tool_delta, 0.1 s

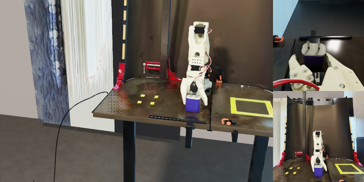R 174 385 918, -27 46 -85, -96 -3 29, 57. Camera 414, 0 36 93, 100 -1 0

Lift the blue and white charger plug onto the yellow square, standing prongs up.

R502509500498500501516
